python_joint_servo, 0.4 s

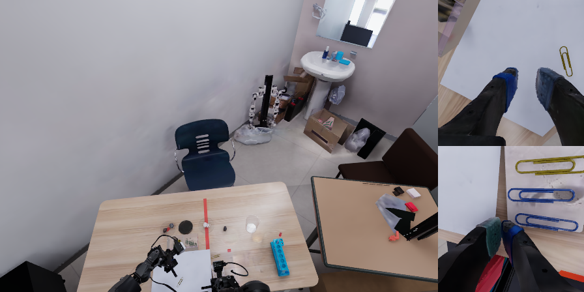R joints -15 13 -33 93 27 -21 -52, 139 -18 25, 16 30 -94, 12 -95 -29, 0. L joints -22 -53 50 97 -45 -21 61, 239 172 97, 10 -18 -98, -84 -54 1, 16. Camera -83 -59 1281, 67 -4 -74, -9 -100 -3
right.servo_j([-0.258, 0.228, -0.576, 1.625, 0.469, -0.366, -0.900])
right.gripper.move(0.000)
left.servo_j([-0.387, -0.916, 0.869, 1.685, -0.793, -0.373, 1.073])
left.gripper.move(0.016)

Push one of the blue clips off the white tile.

right.servo_j([-0.248, 0.237, -0.566, 1.606, 0.485, -0.342, -0.890])
left.gripper.move(0.017)
